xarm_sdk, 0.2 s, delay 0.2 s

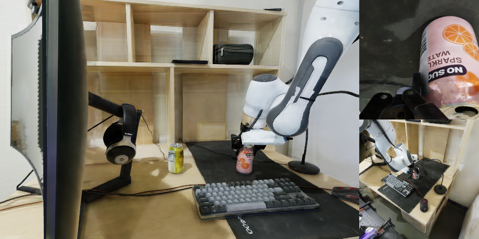R 674 -5 88, 44 -11 -89, 25 97 0, 67. Camera 11 383 351, 98 -15 -16, -15 -99 0
arm.set_servo_cartesian([673.7, -5.3, 88.4, -179.9, 26.8, 165.9])
arm.set_gripper_position(640)

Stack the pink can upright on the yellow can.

arm.set_servo_cartesian([675.6, -4.7, 86.9, -179.7, 27.3, 166.0])
arm.set_gripper_position(226)
